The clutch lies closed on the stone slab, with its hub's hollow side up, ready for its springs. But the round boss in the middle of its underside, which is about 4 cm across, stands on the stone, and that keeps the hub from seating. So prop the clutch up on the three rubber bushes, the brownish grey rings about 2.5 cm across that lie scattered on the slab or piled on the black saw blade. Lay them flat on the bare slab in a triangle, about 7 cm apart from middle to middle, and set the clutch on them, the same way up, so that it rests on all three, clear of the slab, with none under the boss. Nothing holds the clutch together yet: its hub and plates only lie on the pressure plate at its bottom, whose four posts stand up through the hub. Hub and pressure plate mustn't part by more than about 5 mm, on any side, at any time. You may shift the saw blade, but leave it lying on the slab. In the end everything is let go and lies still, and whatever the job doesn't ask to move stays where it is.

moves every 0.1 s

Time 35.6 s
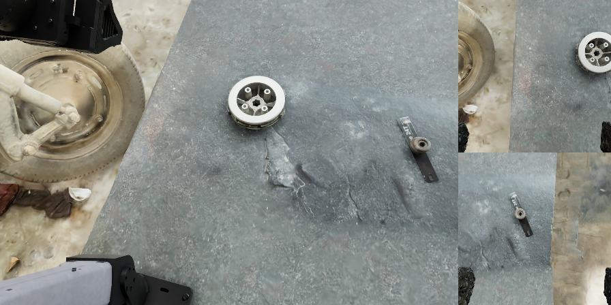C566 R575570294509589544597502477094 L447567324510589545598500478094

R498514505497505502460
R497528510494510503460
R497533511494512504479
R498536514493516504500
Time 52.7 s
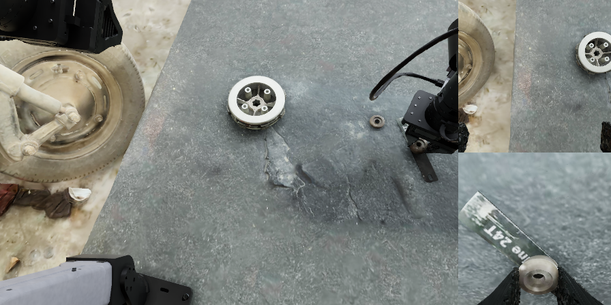C566 R567640315500600499585499447028 L447568324510589545598500478094

R500498502501500500491
R500498502501500500495
R500498501501500500495
R500490501501500500495
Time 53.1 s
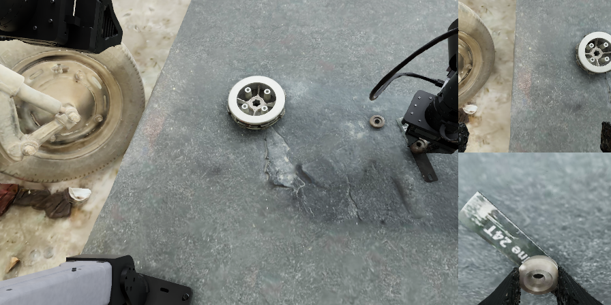C566 R567640315500600499585499447027 L447568324510589545598500478094

R500483501501500500506
R500472501
R499463499
R499468496
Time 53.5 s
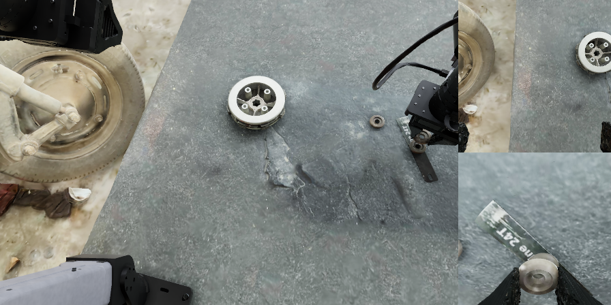C566 R567636318501600500585500447027 L447568324510589545598500478094

R498475493
R498483490
R498486491
R499486493
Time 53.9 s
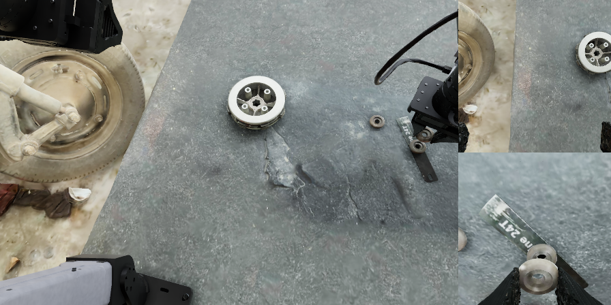C566 R567634317500600499585499447027 L447568324510589545598500478094

R499486494
R499488496
R500492497
R500498499
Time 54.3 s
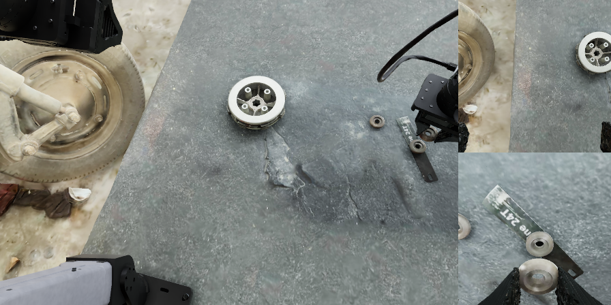C566 R567630315500600500585499447027 L447568324510589545598500478094

hold
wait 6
R486505498
R472509495500499500500
R473509494
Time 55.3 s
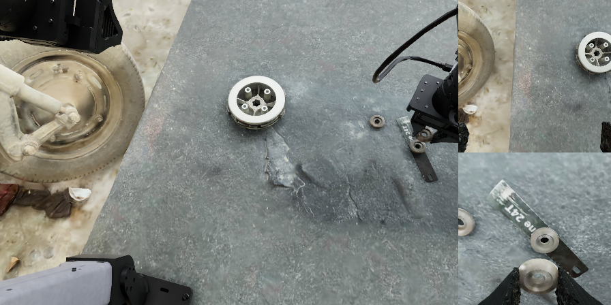C566 R564631315500600499585499448027 L447568324510589545598500478094

R467513492
R470512494501501500500
R471513494
R474511496502501500500
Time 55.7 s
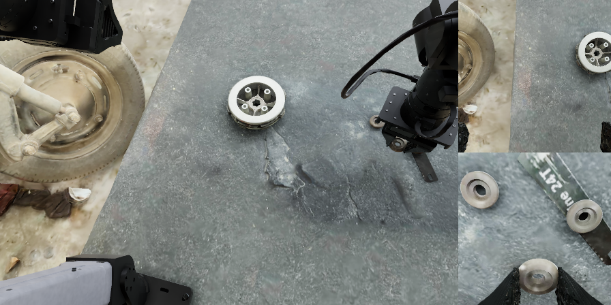C566 R554634313500600497586498450027 L447568324510589545598500478094

R479512497
R484512498
R487512498502501500500
R490510498
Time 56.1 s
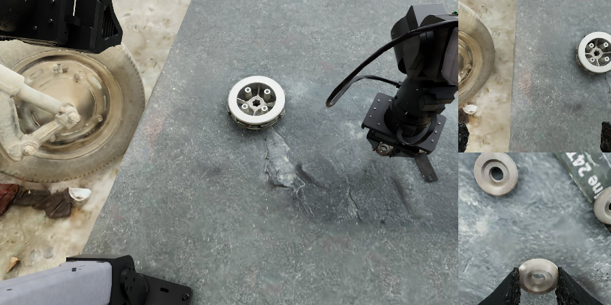C566 R550636312501600498586498449027 L447568324510589545598500478094

R493511499
R495512498
R495514498
R495516497
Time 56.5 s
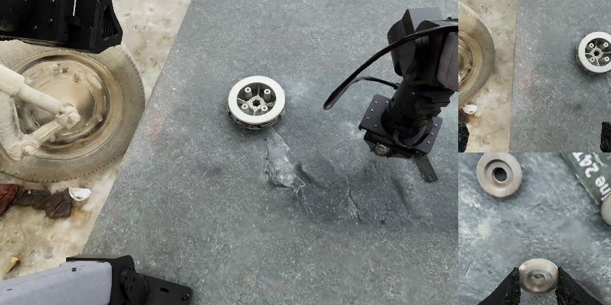C566 R550638312501600499586499449027 L447568324510589545598500478094

R495517497
R495515497
R495513497
R495512497
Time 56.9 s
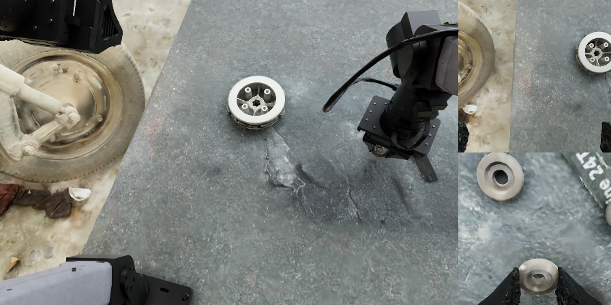C566 R549638313501600500586499449027 L447568324510589545598500478094

R496512496
R496512495
R496510496
R498507497
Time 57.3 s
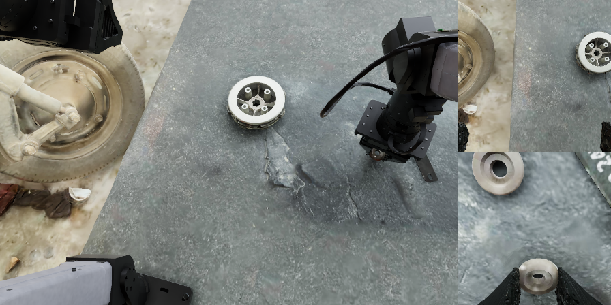C566 R549640312501600500586499449027 L447568324510589545598500478094

R499505499
R500504499
R500504498
R500503499
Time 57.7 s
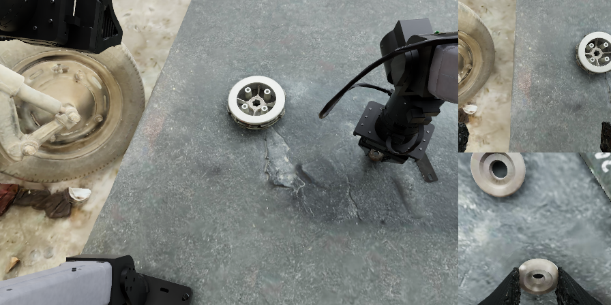C566 R548641312501600499586499449027 L447568324510589545598500478094

R500501499
hold
hold
hold
R500499499500500500515
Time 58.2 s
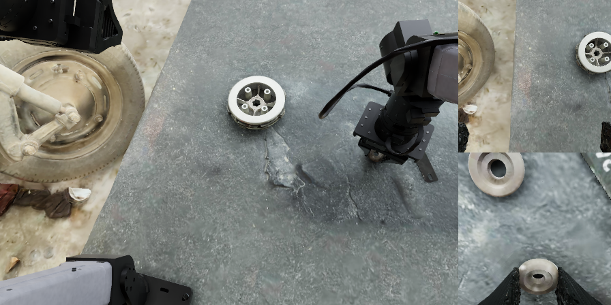C566 R548641312501600499586499449030 L447568324510589545598500478094

R500499499500500500515
R500493499500500500509
R500487499
R501474500500502500500
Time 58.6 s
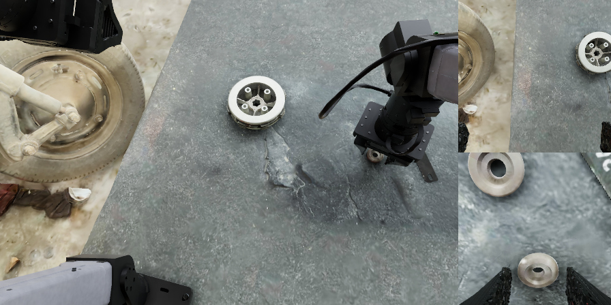C566 R548641311501600499586499449042 L447568324510589545598500478094

R502461500500504500500
R505458503501505500500
R508461503502505500500
R520469501502507500512
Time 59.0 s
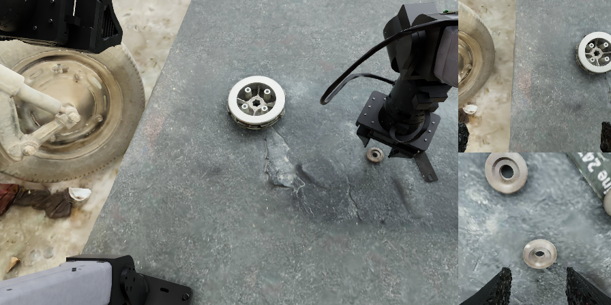C566 R549635313501600497584498446044 L447568324510589545598500478094

R531474502502509500512
R538479505502510500507
R536482507503508500500
R528486507502505500500
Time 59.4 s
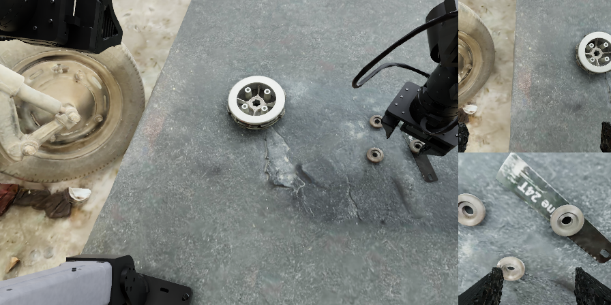C566 R559633314500600499577499436053 L447568324510589545598500478094

R523490505501503500500
R519493504
R515495503499500500500
R513496502
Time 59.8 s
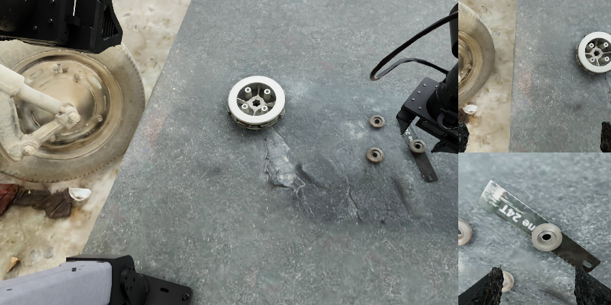C566 R564632315500600499575499433053 L447568324510589545598500478094

R511497503500500500500
R510496502
R508498502
R507501503500500500500
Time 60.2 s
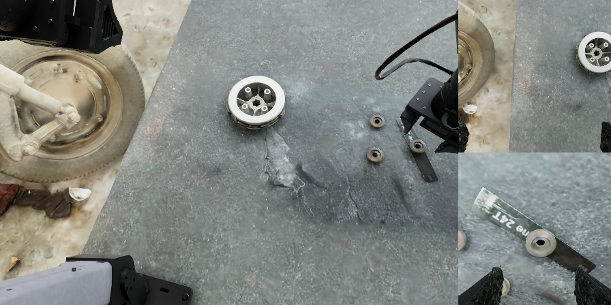C566 R566633315500600499574499432053 L447568324510589545598500478094

R506503503
R505502503
R505500504
R505498504
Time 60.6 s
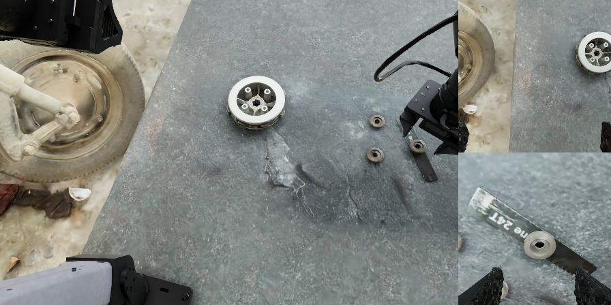C566 R566634314500600498574498432053 L447568324510589545598500478094

R505498504
R505498504
R505498504
R505498504
R504498504
R502498504
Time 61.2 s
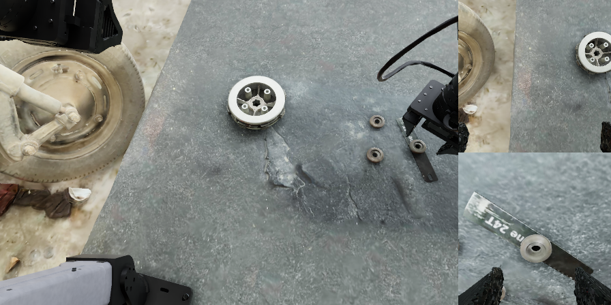C566 R567634314500600498573498432053 L447568324510589545598500478094

R501498504
R501497503
R500498502
hold
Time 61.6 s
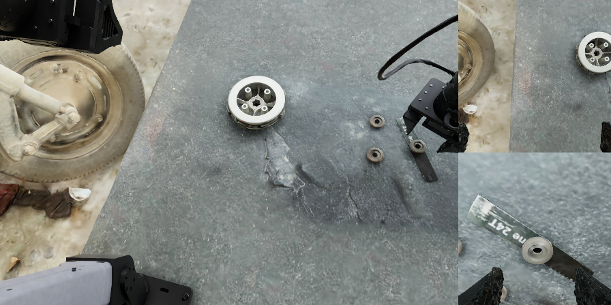C566 R567634315500600499574499433053 L447568324510589545598500478094

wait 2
R500508501501508500500
R500516501501516499500
R500520500500515500500
R499524495498512500500
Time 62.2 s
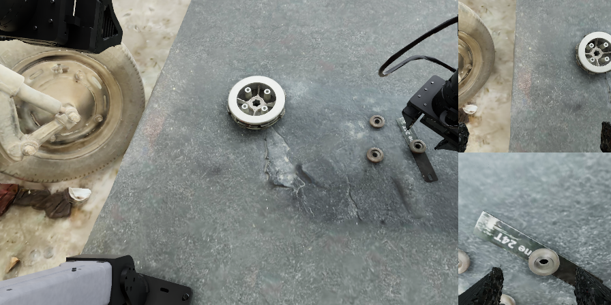C566 R568636317501600502568501427053 L447568324510589545598500478094

R498523492497507501500
R498520492497505500500
R498514492498504500500
R498511492497504500500
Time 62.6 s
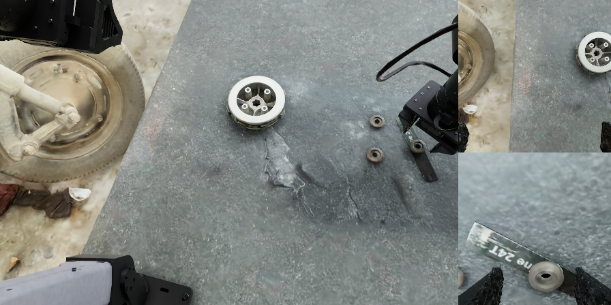C566 R568639318501600502566501425053 L447568324510589545598500478094

R497510490497504501495
R497509490497503501495
R497509490497503501491
R497509489496503501491
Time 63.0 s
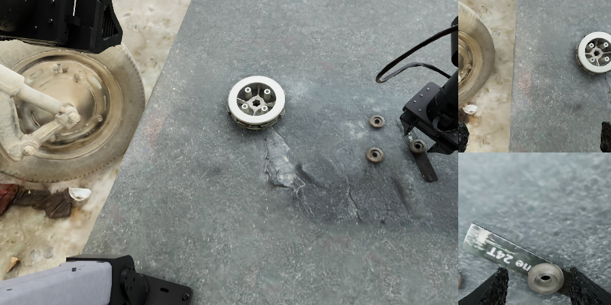C566 R568640317501600502566501425044 L447568324510589545598500478094

R498507491497503500491
R499504495498502500491
R499502497499501500491
R499501499499500500491
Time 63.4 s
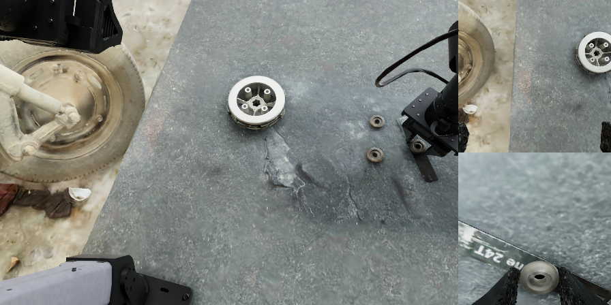C566 R567641316501600500564499423031 L447568324510589545598500478094

R499501499499500500491
R500501499499500500491
R500500499500500500491
R500500499500500500491
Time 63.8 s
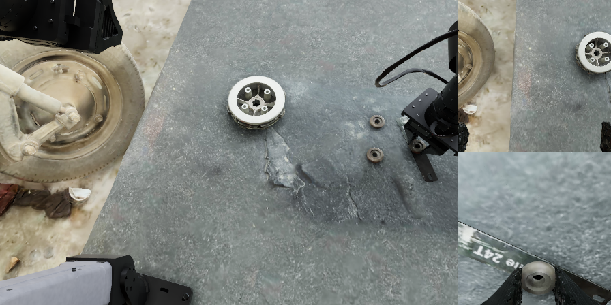C566 R567641316501600500564499423025 L447568324510589545598500478094

R500500499500499500495
R500500499500500500495
R500493499500499500495
R500485499500499500506
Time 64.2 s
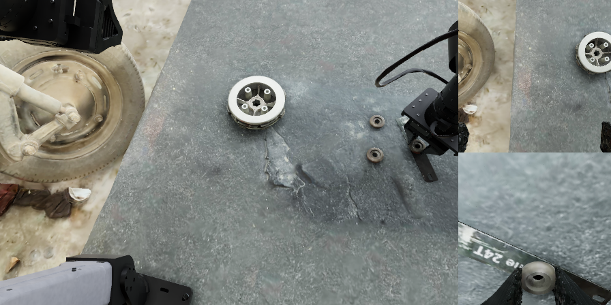C566 R567641316501600500564499423025 L447568324510589545598500478094

R500474499
R500463499
R500464502
R500468503
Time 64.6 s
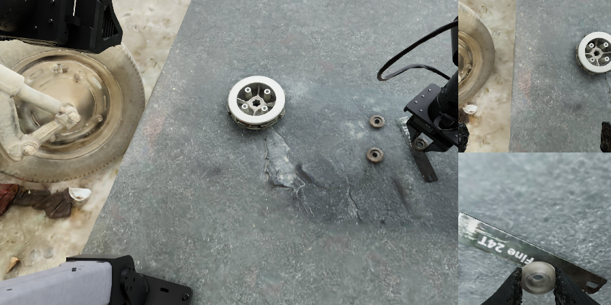C566 R567638315500600497564498423025 L447568324510589545598500478094

R500475501
R500477501
R501477503504499499500
R501477504504499499500
